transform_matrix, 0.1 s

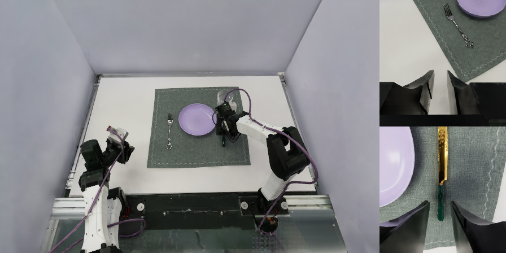R 343 -165 47, 47 -2 -88, -6 -100 -1, 35. L 221 267 141, 79 -44 -43, -48 -88 1, 25. Camera -161 15 957, 51 -1 -86, -1 -100 0
right matrix: 0.878 -0.064 0.475 0.343 -0.060 -0.998 -0.023 -0.165 0.475 -0.008 -0.880 0.047; gripper: 0.035
left matrix: 0.375 -0.483 0.791 0.221 -0.200 -0.876 -0.440 0.267 0.905 0.007 -0.425 0.141; gripper: 0.025

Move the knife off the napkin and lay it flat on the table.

right matrix: 0.889 -0.055 0.455 0.335 -0.046 -0.998 -0.030 -0.171 0.456 0.006 -0.890 0.027; gripper: 0.036
left matrix: 0.374 -0.484 0.791 0.221 -0.200 -0.875 -0.440 0.267 0.906 0.006 -0.424 0.141
